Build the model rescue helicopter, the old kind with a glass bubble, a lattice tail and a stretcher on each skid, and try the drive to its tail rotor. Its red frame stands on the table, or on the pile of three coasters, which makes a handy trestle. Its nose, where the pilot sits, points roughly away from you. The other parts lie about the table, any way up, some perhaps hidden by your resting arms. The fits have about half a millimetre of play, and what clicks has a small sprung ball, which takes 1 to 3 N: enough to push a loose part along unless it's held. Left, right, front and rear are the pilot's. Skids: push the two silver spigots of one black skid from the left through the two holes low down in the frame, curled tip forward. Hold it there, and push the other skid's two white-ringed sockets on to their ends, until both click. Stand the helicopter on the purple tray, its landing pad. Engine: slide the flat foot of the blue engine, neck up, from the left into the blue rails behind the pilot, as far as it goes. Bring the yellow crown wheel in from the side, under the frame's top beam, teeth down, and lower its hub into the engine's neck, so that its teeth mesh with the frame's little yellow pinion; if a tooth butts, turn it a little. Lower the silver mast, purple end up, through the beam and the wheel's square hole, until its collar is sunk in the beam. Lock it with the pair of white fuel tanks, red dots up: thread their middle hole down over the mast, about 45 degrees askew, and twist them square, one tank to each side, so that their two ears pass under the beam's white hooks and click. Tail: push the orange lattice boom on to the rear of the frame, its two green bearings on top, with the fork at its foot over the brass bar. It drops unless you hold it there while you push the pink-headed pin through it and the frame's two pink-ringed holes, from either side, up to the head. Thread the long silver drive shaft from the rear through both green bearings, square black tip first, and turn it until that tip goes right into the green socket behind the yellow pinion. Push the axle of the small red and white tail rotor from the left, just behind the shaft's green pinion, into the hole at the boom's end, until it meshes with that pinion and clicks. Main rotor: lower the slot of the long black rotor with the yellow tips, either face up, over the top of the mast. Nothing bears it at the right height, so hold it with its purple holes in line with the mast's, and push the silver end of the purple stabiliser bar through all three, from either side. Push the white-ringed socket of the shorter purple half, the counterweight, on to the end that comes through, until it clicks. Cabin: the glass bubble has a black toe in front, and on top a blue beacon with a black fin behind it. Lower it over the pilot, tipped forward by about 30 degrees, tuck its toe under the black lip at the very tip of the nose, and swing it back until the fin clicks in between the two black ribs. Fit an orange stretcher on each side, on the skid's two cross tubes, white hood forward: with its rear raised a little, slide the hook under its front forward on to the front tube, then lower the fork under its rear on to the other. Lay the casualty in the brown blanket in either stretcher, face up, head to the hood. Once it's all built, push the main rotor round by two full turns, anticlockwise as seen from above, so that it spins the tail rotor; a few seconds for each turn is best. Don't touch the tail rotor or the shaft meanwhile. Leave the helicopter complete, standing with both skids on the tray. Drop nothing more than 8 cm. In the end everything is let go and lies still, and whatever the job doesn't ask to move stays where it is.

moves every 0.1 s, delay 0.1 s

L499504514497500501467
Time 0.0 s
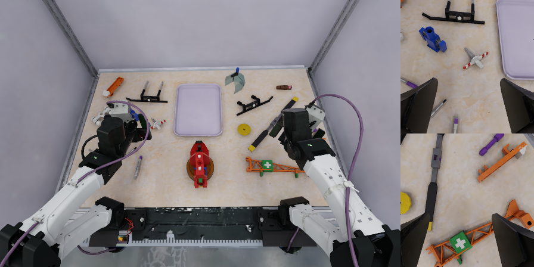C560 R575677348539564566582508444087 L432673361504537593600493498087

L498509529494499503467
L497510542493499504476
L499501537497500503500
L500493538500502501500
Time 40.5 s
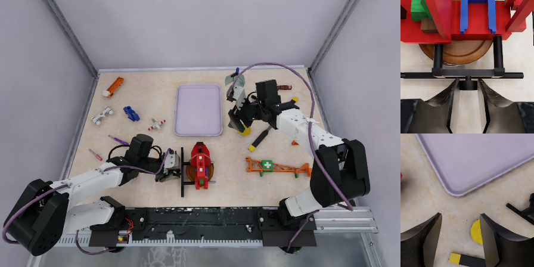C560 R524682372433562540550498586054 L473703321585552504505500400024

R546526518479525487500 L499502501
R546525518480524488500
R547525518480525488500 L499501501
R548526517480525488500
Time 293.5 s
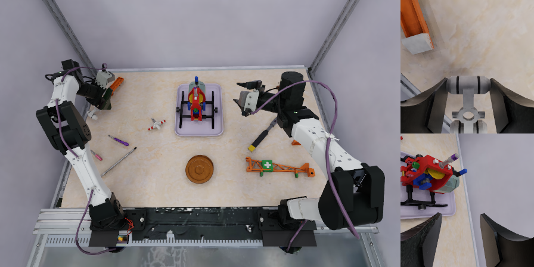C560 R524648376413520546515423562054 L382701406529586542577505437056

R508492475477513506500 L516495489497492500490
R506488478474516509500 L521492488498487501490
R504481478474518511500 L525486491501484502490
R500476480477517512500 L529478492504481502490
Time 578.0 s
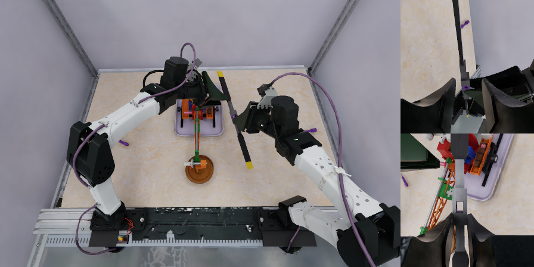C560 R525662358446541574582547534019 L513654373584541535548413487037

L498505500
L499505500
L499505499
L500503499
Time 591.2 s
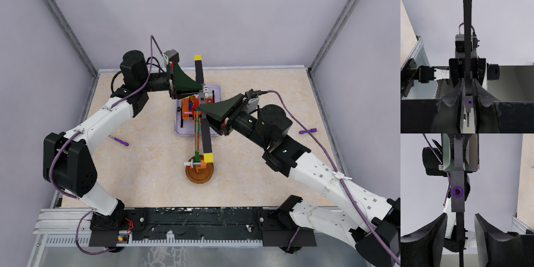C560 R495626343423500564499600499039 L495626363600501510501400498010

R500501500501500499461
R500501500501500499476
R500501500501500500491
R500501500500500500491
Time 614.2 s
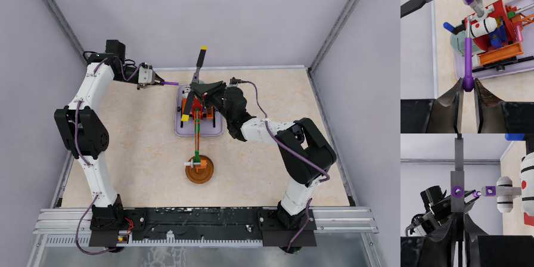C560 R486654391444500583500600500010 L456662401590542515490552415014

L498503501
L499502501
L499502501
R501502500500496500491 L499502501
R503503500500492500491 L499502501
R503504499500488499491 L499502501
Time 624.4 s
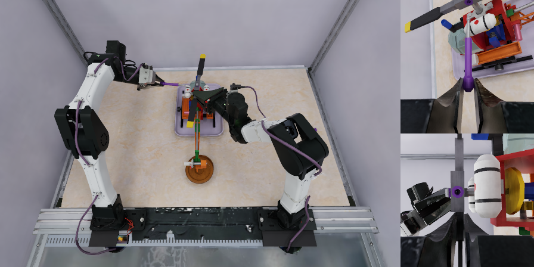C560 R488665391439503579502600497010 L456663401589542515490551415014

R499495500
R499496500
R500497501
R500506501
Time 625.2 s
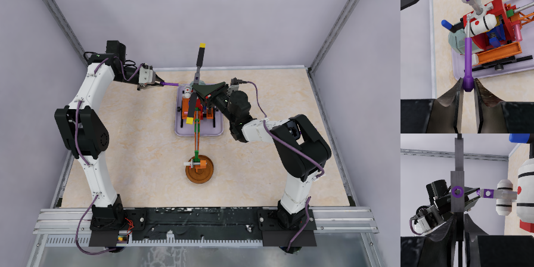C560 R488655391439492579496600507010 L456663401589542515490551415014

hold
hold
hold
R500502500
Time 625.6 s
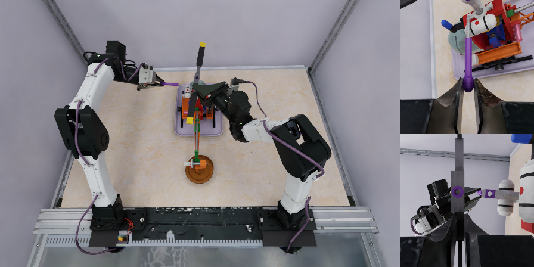C560 R488654391439491579495600508010 L456663401589542515490551415014

R500503500
R500503500
R499504500497500498491
R499506500495501497491
R498508500494501496491
R498508500493501495491
R499505501493501495491
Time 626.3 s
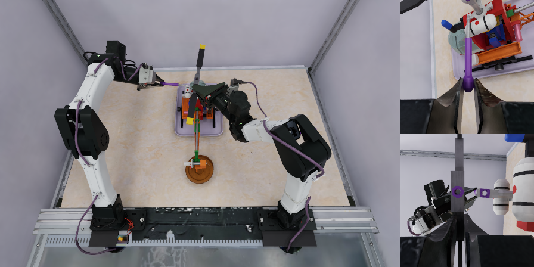C560 R487657391439494579497600505010 L456663401589542515490551415014

R500502501493501495491
R500497501496501496491
R501496500497501497491
R501497500
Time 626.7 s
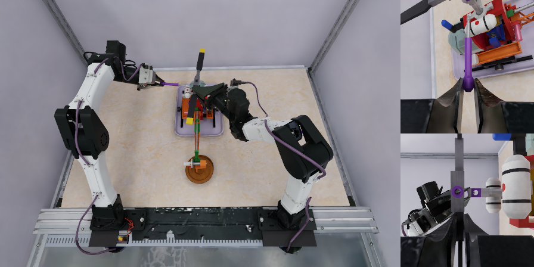C560 R487658391439501579500600499010 L456663401589542515490551415014

R501497499
R500496499
R500494500
R501495501
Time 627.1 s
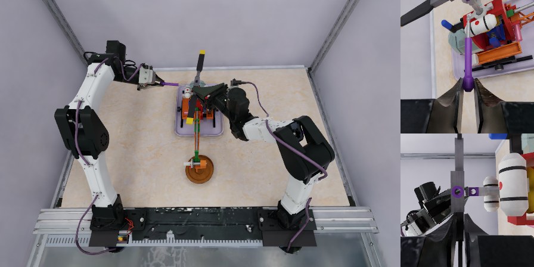C560 R487659391439503579502600497010 L456663401589542515490551415014

R501498501
hold
R500503500
R500502500
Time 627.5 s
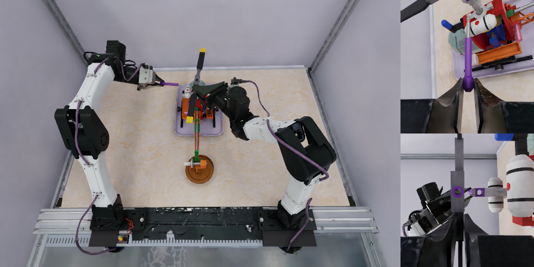C560 R488657391439503579502600498010 L456663401589542515490551415014

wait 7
R499503499
R499504499500501500491
R499505499
R499507499
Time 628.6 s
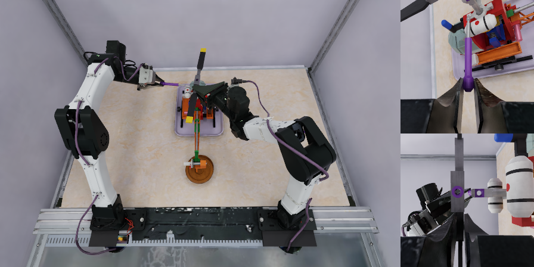C560 R488657391440503580502600498010 L456663401589542515490551415014

R500508499
R500509500
R500510500
R500510499
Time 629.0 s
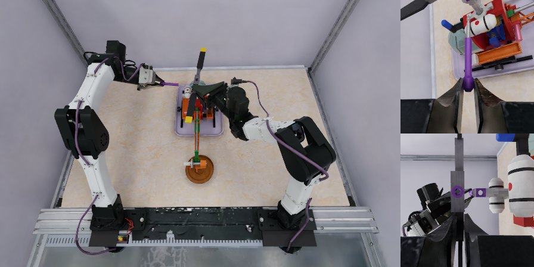C560 R487657391440502580502600499010 L456663401589542515490551415014

R500511499
R500512499
R500512499
R500512499
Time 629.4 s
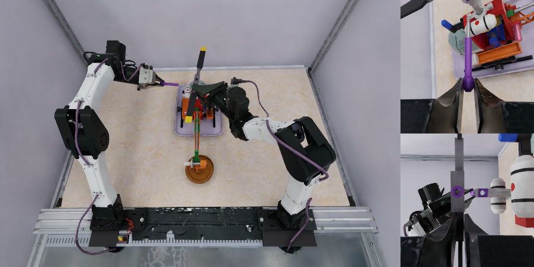C560 R487656391440501580501600500010 L456663401589542515490551415014

R500513500
R500512500
R500508500
R500503500
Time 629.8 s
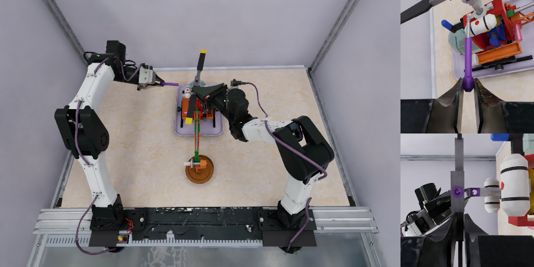C560 R487659391440502580502600499010 L456663401589542515490551415014

hold
R500498501
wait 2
R500501500
R500503500
R500505500
R500507500
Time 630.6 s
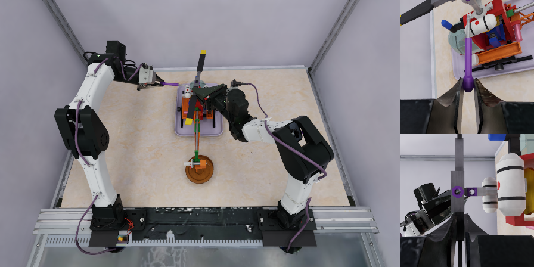C560 R487660391440502580502600499010 L456663401589542515490551415015

R501508500
R501508500
R501506500
R501505500
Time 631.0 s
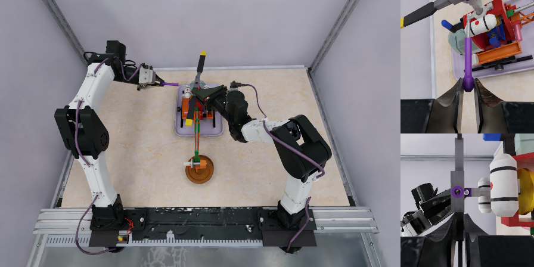C560 R487662391440502580502600499010 L456663401589542515490551415015

R501505500
R501505500
R502505500
R502506500
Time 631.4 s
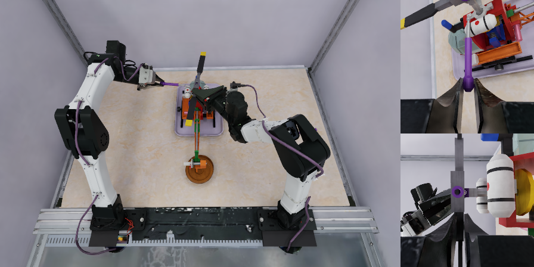C560 R487662391440502580502600499010 L456663401589542515490551415015

R502505500
R502505500
R502504500
R502504500
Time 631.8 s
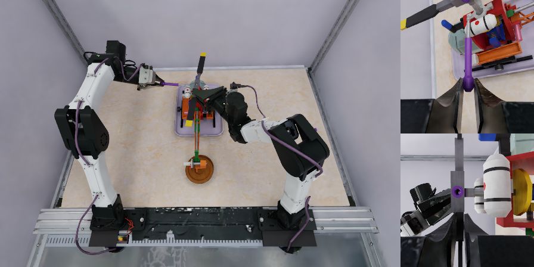C560 R487663391440502580502600499010 L456663401589542515490551415015

R501503500
R501503500
R501503500
R501502500
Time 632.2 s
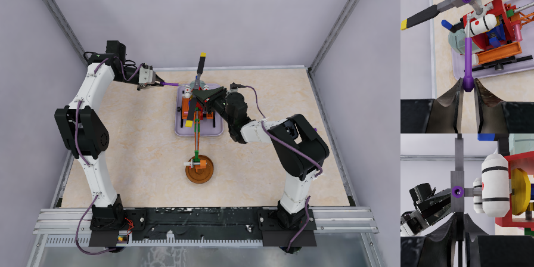C560 R487663391440502580502600499010 L456663401589542515490551415015

R501501501
hold
L504499501500501501490
L508498502500502501490
L508499502
L511502499
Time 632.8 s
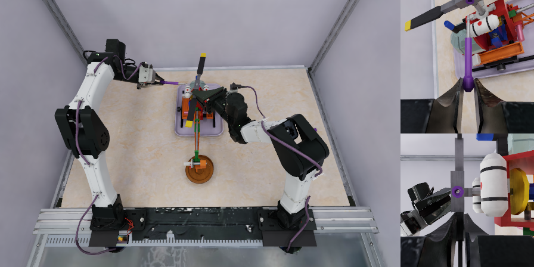C560 R487664391440502580502600499010 L456661402589542515490552415015

L512505497498502501490
L512505497
L512505498
L512505498
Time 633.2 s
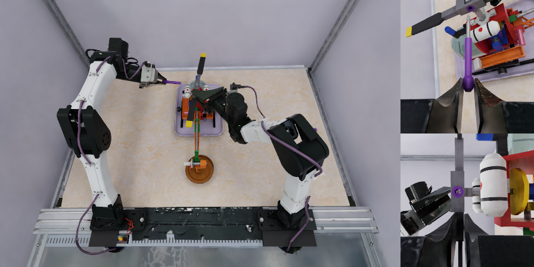C560 R487664391440502580502600499010 L459661401590542513488553416015

L511505499
L509505499
L505505499
L503504499
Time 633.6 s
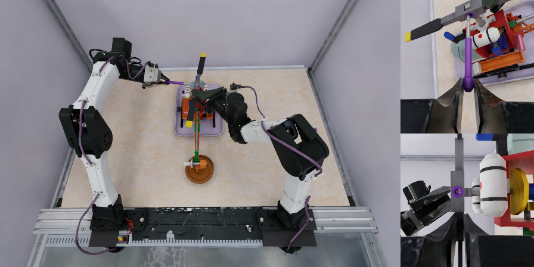C560 R487664391440502580502600499010 L462661401590542512488552416015

L502504499
L502504499
L502504499
L502503499
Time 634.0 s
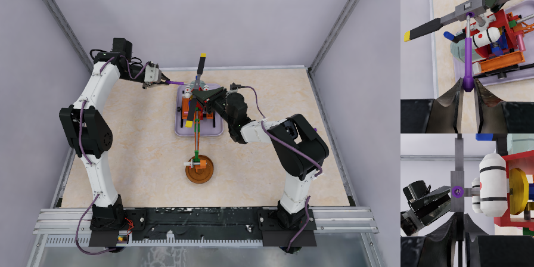C560 R487664391440502580502600499010 L462662401590542513488551415015

hold
L501498499
L500497499
L499496499
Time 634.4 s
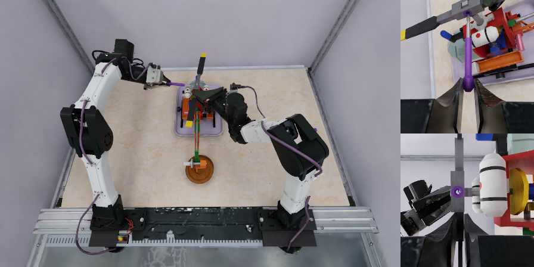C560 R487664391440502580502600499010 L462663401589543512487550415015

L500495499
L500495499
L500495499
L499496499
L498497500
L498498500
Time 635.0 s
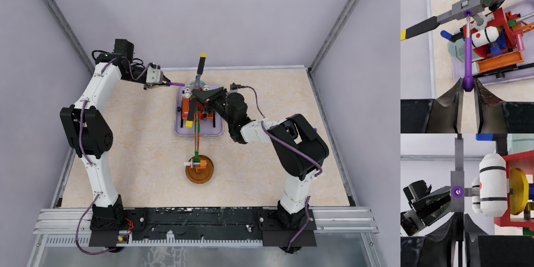C560 R487664391440502580502600499010 L462663401589543513487551415015

L498500500
hold
L498500501
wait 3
L501500500
L504500499
L506500499
L505500499
L507500499
L508500498
L508500498
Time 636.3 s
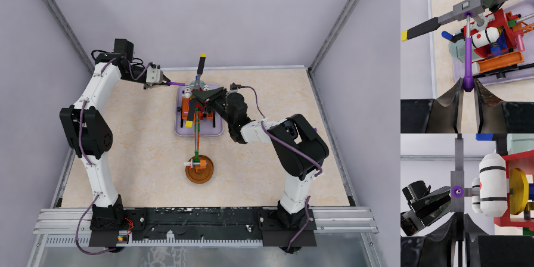C560 R487664391440502580502600499010 L463662401589543513487551415015

L506500498
L504500500
L503500500
L503500500
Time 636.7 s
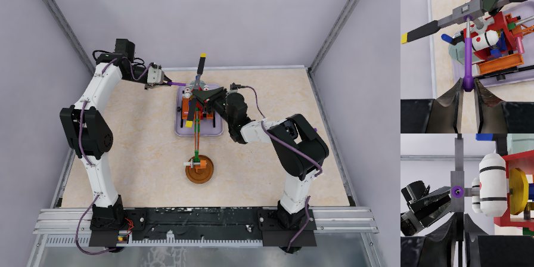C560 R487664391440502580502600499010 L464662400589543513487551415015

L503501499
L502501499
hold
hold
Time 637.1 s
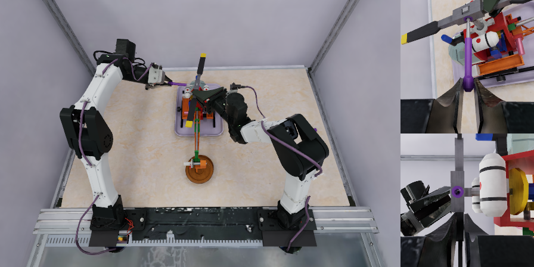C560 R487664391440502580502600499010 L464662400589543513488551415015

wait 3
L503500499
L506500499
L508500499
L509500499
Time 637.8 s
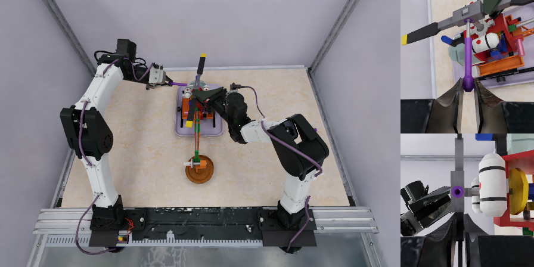C560 R487664391440503580502600498010 L465662400589543513488551415015

L509501498
L511501498
L511501499
L511501499
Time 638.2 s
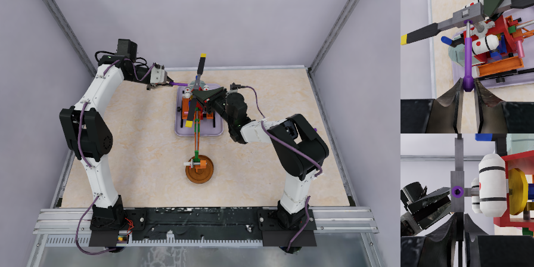C560 R487664391440503580502600498010 L465662400589544514489551415015

L511501499
L510501499
L510501499
L510502499
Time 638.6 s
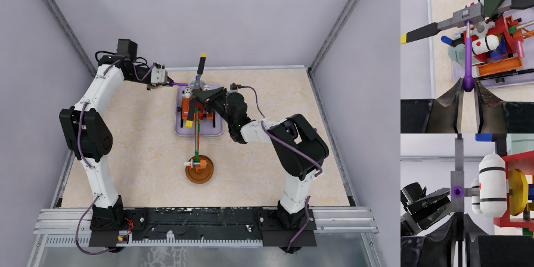C560 R487664391441503580502600498010 L466662400589544515489550414015

L510501499
L509502499
L506501498
L505502498
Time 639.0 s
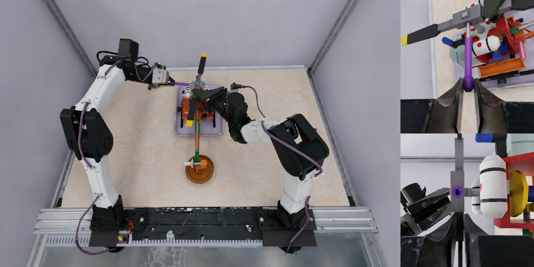C560 R488664392441502581502600498010 L467662400588544515488552415015

L505501498
L505501498
L504501498
L504501498
L504501498
L504501498
L504501498
L504501498
L504501498
L501502500500500500490
L499503502
L502502501
L505502500
L506502500
L508502499
